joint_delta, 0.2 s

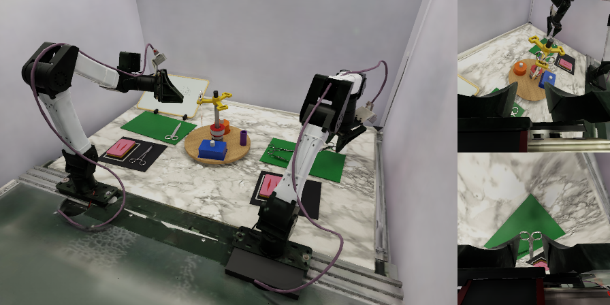R joints -13 135 122 -65 5 34, 469 -409 77, 18 -13 -98, -73 -68 -4, 53. L joints -1 87 49 20 61 2, 375 156 203, 45 -88 -15, -84 -48 24, 65. Camera -473 -370 673, 75 29 -59, 37 -93 0

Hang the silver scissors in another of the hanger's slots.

R520405461510477485459 L494470543381462536501
